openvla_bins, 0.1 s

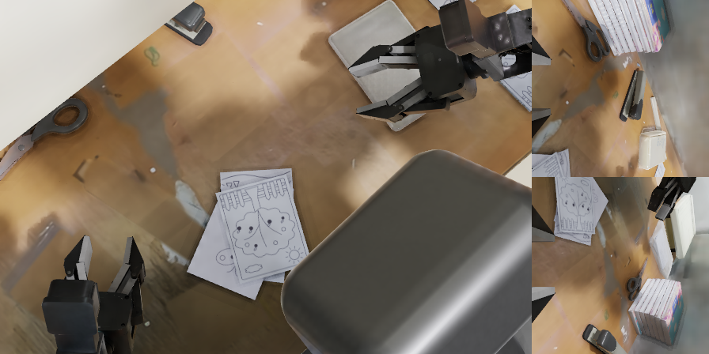R 118 -102 974, -87 24 44, -16 -96 21, 44. L -178 85 937, 1 -73 69, 100 3 1, 42. Camera 1043, 0 -23 -97

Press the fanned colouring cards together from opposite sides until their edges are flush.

123 146 131 127 121 108 26 137 126 134 131 134 145 25
